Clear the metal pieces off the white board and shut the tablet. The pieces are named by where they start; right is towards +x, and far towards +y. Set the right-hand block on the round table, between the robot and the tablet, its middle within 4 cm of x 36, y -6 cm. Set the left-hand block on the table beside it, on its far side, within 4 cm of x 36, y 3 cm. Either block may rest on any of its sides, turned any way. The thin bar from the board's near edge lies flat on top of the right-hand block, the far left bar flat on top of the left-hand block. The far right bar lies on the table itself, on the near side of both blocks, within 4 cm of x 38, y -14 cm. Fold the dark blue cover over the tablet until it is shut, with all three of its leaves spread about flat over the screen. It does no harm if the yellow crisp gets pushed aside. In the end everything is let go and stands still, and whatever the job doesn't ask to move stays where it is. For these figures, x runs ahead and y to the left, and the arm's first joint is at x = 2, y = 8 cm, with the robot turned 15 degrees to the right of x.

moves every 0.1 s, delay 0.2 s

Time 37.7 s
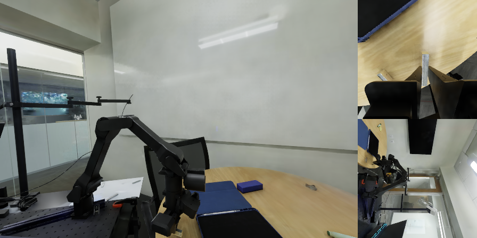C504 R494602364499600500460500409008

R500509500
R501504500
R501501500500500500517
R500501500500500500517
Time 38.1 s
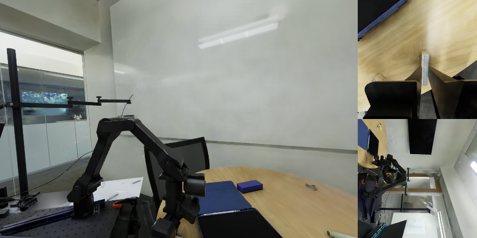C504 R494606365499600500460500409008

R500501501500500500516
hold
hold
hold
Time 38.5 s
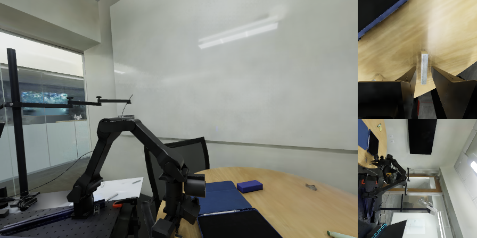C504 R494607365499600500460500409025

hold
R500491499
R500483500
R505471518499492498505
R508465537497484496505
R507477529498488496500
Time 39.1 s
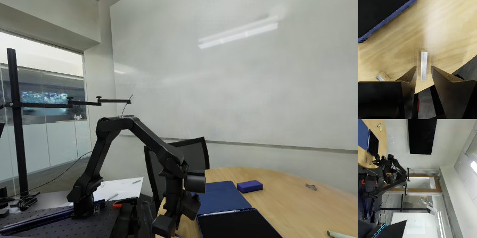C504 R494602365499600500461500408025

R501493509499496499500
R499501498
hold
hold
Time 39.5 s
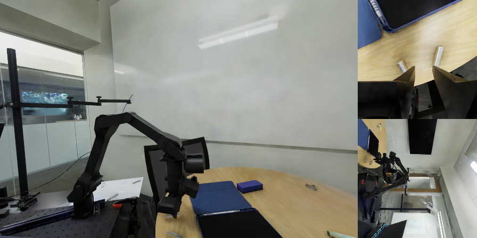C504 R496595374503600498473499404029

hold
hold
R500500503
R500499514500497499500
R498499529499492498500
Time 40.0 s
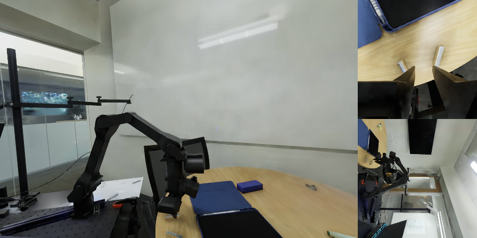C504 R496595374503600498473499404029

R494499542498489497500
R490499553498487496500
R485499561498484495500
R478499566499482494500
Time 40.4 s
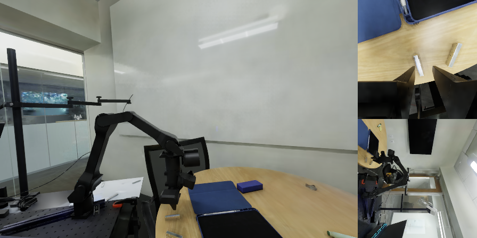C504 R494595387506600497484498401029

R470499568500480494500
R462500568500479494500
R455500565501479493500
R450501559502479493500
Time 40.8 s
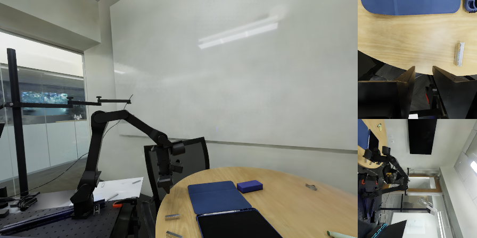C504 R483594413515599498510497401029

R446502552502479493500
R445503543503480494500
R446502535504481495500
R450502527504483496500
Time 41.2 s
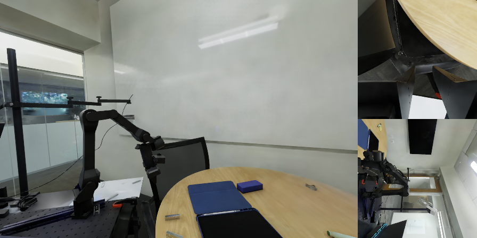C504 R462594436523597507539497408029

R455503519503485496500
R463503513503488497500
R473502509503491498500
R484501504502495499500
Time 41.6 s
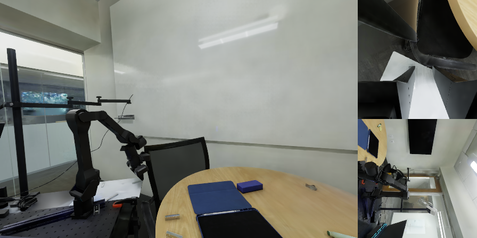C504 R442595445526595517559498419029

R494500501
hold
hold
hold
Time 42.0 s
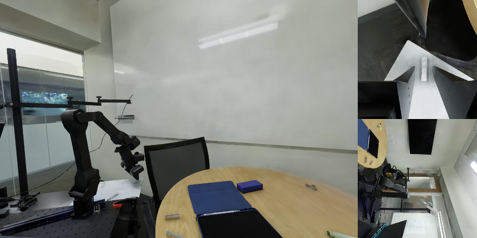C504 R436596447526594521564499423029

hold
R500502499
R500504499
R500505499
R500505499
R500505498
R499505498
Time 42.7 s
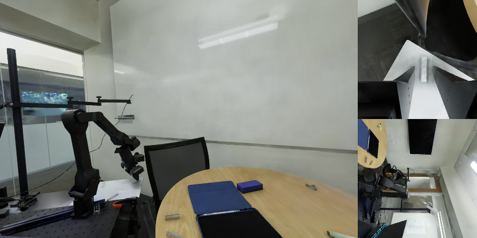C504 R437597447526594521564499423029

R499504499
R500503500
R500503499
R500503499
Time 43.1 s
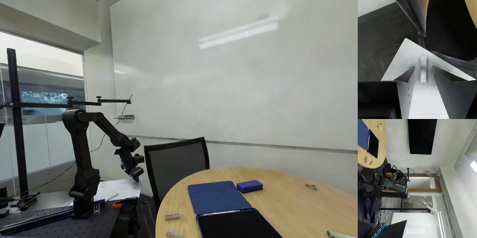C504 R437598446526594521563499423029

R500503499
R500503500
R500503500
R500502500
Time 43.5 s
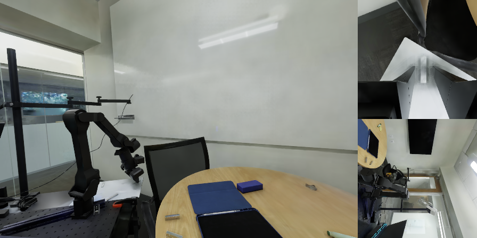C504 R437599446526594521563499423029

R500500500
R500500500
hold
hold
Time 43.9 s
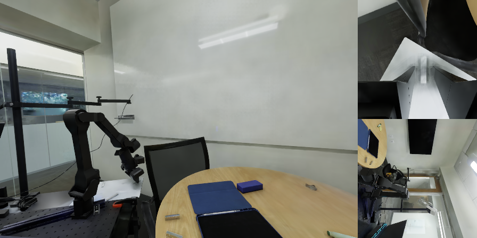C504 R437599447527594521563499423029

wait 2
R500499500
R499499499
R499499500500501500471
R499500500500501500471
R500500500500500500486
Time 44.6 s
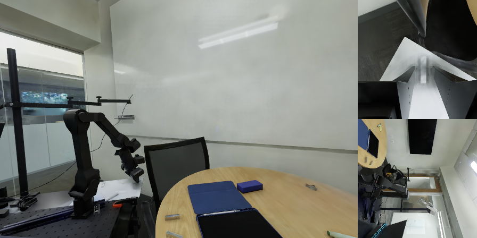C504 R437599446526594521563499423022

R501500500500500500493
R500499500500500500493
R500499500500500500493
R500491500
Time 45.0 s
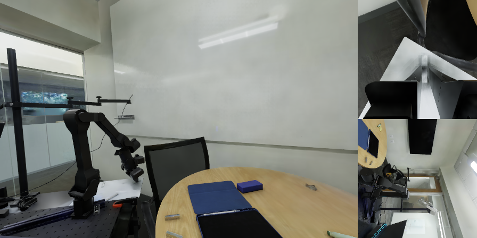C504 R437599446526594521563499422008

R500482500
R512471486500509500493
R525466470500517500493
R529463462500521500493
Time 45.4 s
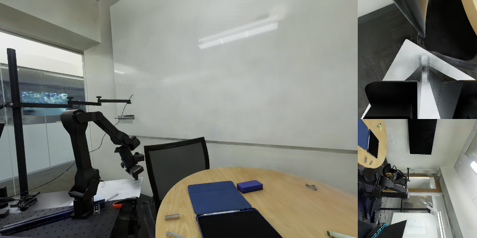C504 R437594446527594520562499421008

R527464461500521500493
R524464460500521500493
R523464459500521500493
R513478475500513500493
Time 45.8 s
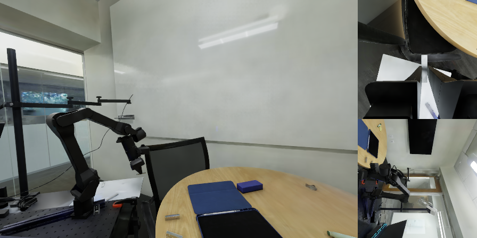C504 R449580432531594512538499407008

R504492492500504500493
hold
hold
R503501499
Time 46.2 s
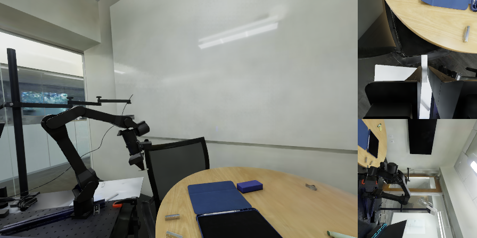C504 R454572424533594507523499403008

R510502497500502501494
R521504493500506501494
R531506488500508500494
R540509481499510500494
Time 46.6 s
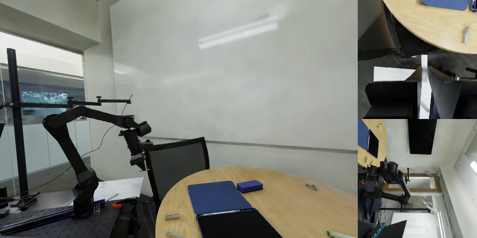C504 R457573423532594506521499402007

R547513472499512501494
R551515463500513501494
R553518453500514500494
R551521442500515500494
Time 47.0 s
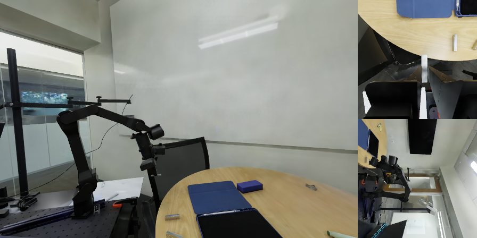C504 R473577414532595501506499400007

R546524433500515500494
R540526427500515500494
R532526423500515499494
R523526421500514499494
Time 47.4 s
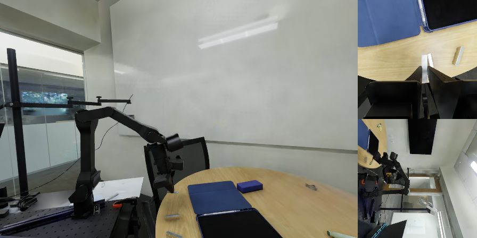C504 R494586391532595494485499401007

R513526425500513500494
R505524432500511500494
R501519444500509499494
R498515458500507500494
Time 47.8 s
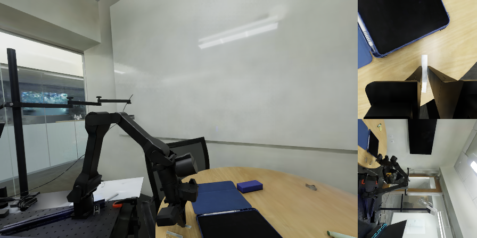C504 R502597360531595489466500406007

R498509476500504500494
R499504491
hold
hold
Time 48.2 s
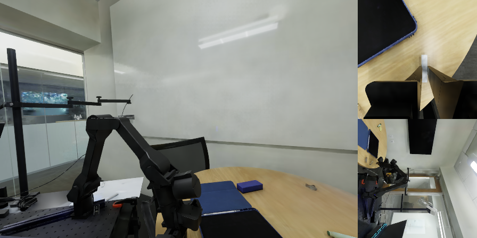C504 R502602346530594486458500409007

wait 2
R500506501
R500512500
R499513501
R499508500
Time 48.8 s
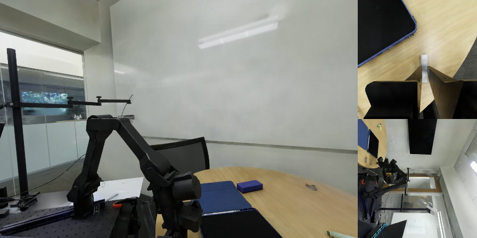C504 R502604346530594486458500409007

R500504500
R499503500500500500518
R500502500500500500518
R500501501500500500516
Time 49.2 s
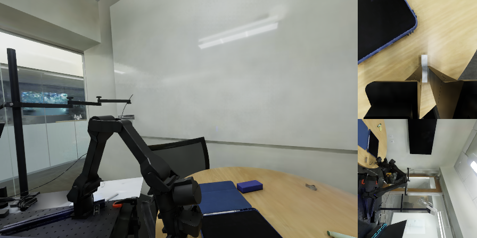C504 R502607346530594486458500409008

hold
hold
hold
hold
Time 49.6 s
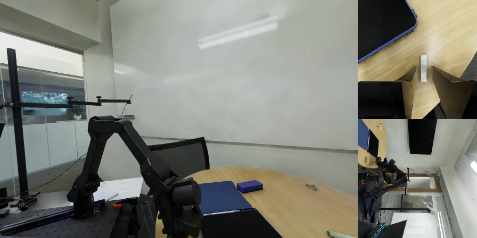C504 R502607346530594486458500409024

hold
R499492499
R500485500
R491474517501491502505
R481466534501483504505
R486478526501487503500
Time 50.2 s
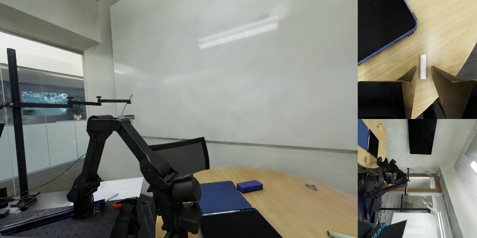C504 R502603346530594487459500409025

R495493508501496501500
hold
hold
hold
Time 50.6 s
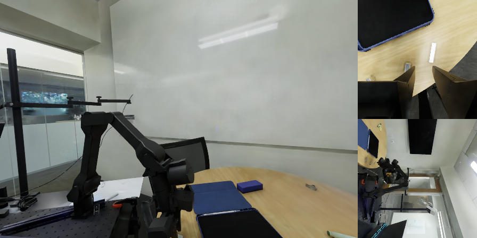C504 R497596354529596492472500404029

R501499503500499500500
R499498514500497500500
R496498529501493501500
R492496543501490503500
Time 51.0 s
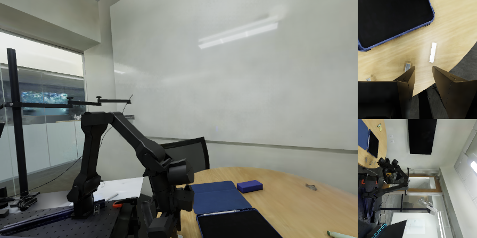C504 R497596355529596493473501404029

R486495554501486504500
R479495562501484504500
R472495566501481504500
R463496567500480505500
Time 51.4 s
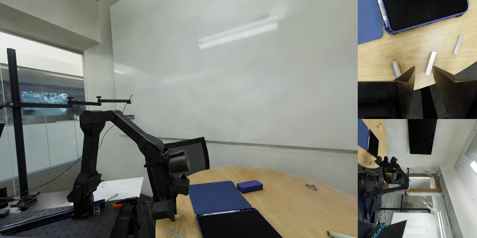C504 R493594373526597498489501401029

R454497565500478506500
R446498560499477506500
R440499552499477506500
R437500543498476506500
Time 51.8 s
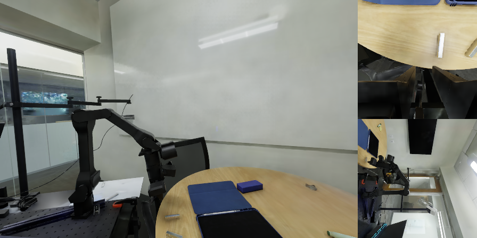C504 R476592400518598505518502402029

R435502533497476505500
R436503523497477505500
R438505513496478505500
R444505504496479504500
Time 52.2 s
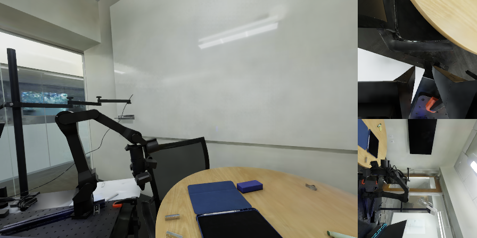C504 R450592415509599507549502413029

R451505499496480503500
R459506494497483503500
R466505492497485502500
R473505491497488501500
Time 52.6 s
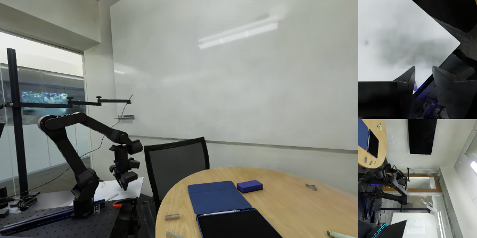C504 R428593416502600503572501430029

R481504493498491501500
R490503495499495501500
R496501498
hold
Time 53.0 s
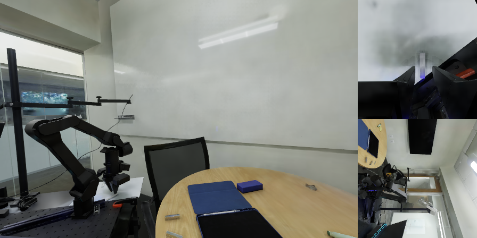C504 R418595413500600500581500442029

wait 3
R500502500
R500504500
R500504500
R500505499
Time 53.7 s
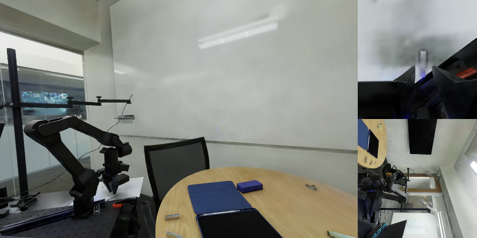C504 R418596413500600500582500443029

R500505499
R499505499500499500500
R499505500
R499505499
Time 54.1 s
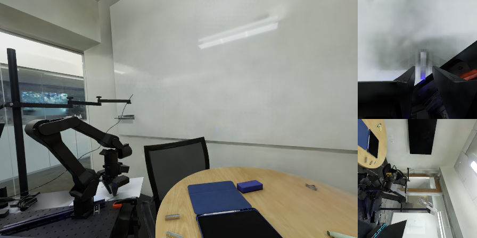C504 R418597412500600500582500443029

R500503500
R500502500
R500503500
R500503500
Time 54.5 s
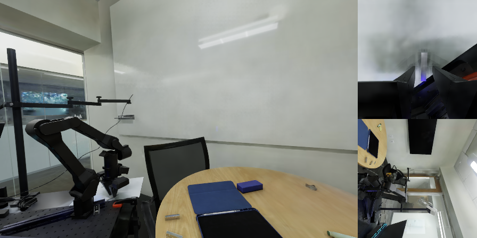C504 R418599412500600500582500443029

R500502500
R500503499
R500503499
R500503500
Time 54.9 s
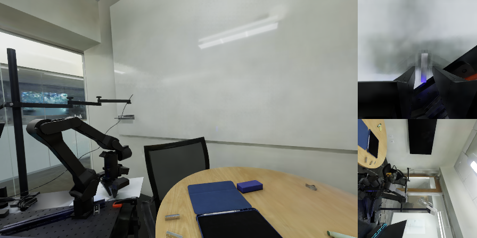C504 R418600412500600500582500443029

R500502500
R500500500
hold
R500499500
R500498500
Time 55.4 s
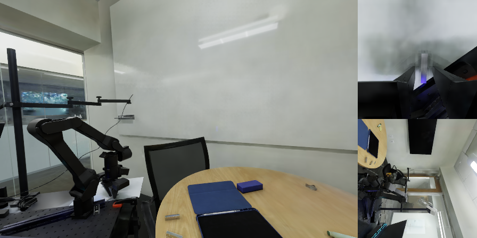C504 R418600412500600500582500443029

hold
hold
R500500500500500500472
R500500500500500500472
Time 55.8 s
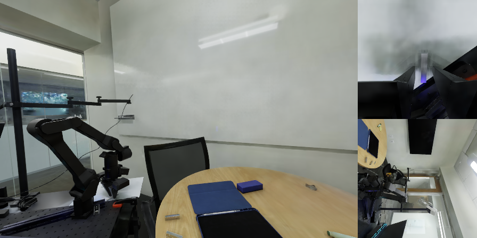C504 R418600412500600500582500443029

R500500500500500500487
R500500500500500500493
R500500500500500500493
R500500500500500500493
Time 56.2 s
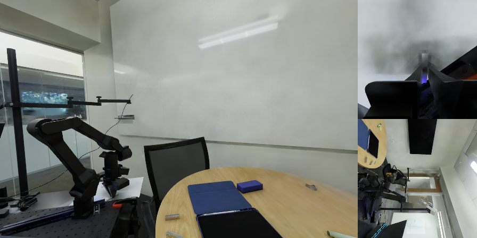C504 R418600412500600500582500443008

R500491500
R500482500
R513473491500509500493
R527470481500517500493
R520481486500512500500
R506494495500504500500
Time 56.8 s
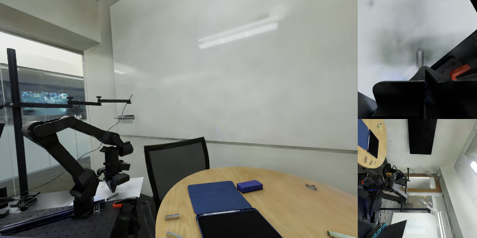C504 R421592410500600500578500437000

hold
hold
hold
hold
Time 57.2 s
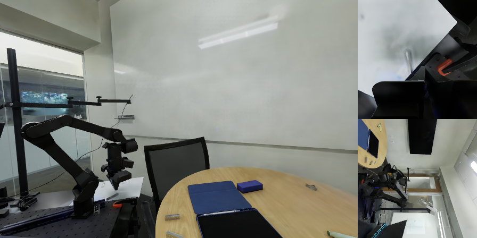C504 R425589408500600500573500432000

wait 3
R497503502500499500529
R494505504500498500529
R493506505500498500523
R494505504
R494505504500498500500
R495505503
